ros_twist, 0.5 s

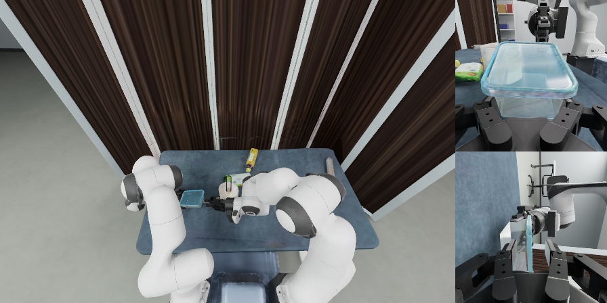R 358 196 142, 14 96 -23, 4 23 97, 38. L 403 326 70, -11 -98 -14, -99 11 -1, 72. Camera -128 72 1120, 67 2 -75, 4 -100 0

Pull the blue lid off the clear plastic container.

right_twist: {linear: {x: 0.000, y: 0.000, z: 0.000}, angular: {x: 0.00, y: 0.00, z: 0.00}}
right_gripper: {position: 0.038}
left_twist: {linear: {x: -0.025, y: 0.000, z: 0.002}, angular: {x: -0.01, y: 0.00, z: -0.02}}
left_gripper: {position: 0.032}
